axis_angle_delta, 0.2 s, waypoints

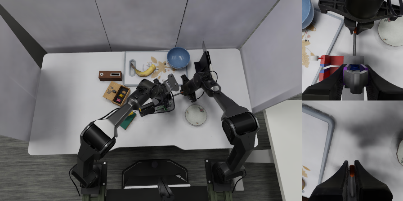R 395 -154 66, 10 20 -98, -92 -35 -17, 8. L 353 -58 145, 19 -40 -90, -93 -37 -3, 29. Camera 59 30 998, 30 -1 -95, -2 -100 0

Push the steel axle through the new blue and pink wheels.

right position: -0.2 0.7 0.0; rotation: 0.81 -0.57 0.11 0.1; gripper: 0.4
left position: 0.1 0.0 -0.2; rotation: 0.96 -0.04 -0.27 0.1; gripper: 2.2
